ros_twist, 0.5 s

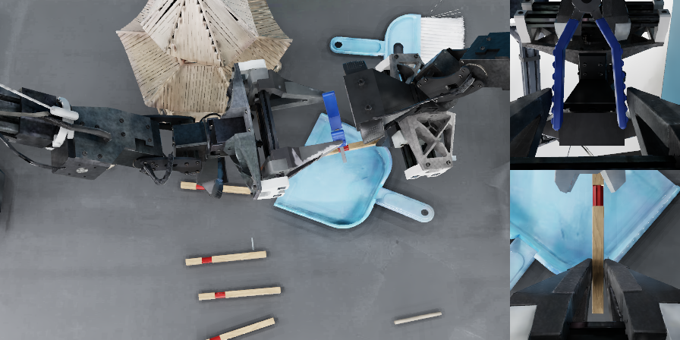R 85 -166 72, -8 32 -94, 98 21 -1, 7. L 65 -79 184, 19 -97 -15, 98 19 -1, 52. Camera -171 -8 809, 27 1 -96, 2 -100 -1

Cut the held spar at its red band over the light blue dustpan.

right_twist: {linear: {x: 0.000, y: 0.000, z: 0.000}, angular: {x: 0.00, y: 0.00, z: 0.00}}
right_gripper: {position: 0.000}
left_twist: {linear: {x: 0.008, y: -0.013, z: -0.029}, angular: {x: 0.00, y: 0.00, z: 0.00}}
left_gripper: {position: 0.047}
